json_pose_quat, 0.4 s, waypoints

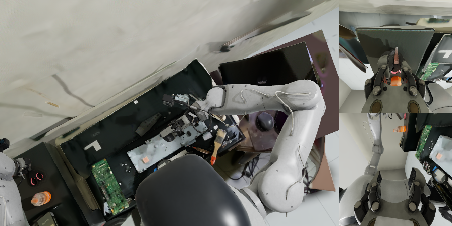R 316 -59 222, -6 99 -9, 0 -9 -100, 76. L 500 480 109, 12 1 -99, 6 -100 0, 10. Camera 172 -7 1251, 20 -11 -97, -49 -87 0
{"right": {"position": [0.316, -0.059, 0.222], "rotation": [0.674, -0.738, -0.022, 0.023], "gripper": 0.076}, "left": {"position": [0.500, 0.480, 0.109], "rotation": [0.002, -0.998, -0.029, -0.059], "gripper": 0.010}}

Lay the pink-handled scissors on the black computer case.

{"right": {"rotation": [0.673, -0.739, -0.023, 0.023]}, "left": {"position": [0.501, 0.480, 0.101], "rotation": [0.002, -0.998, -0.030, -0.056], "gripper": 0.000}}
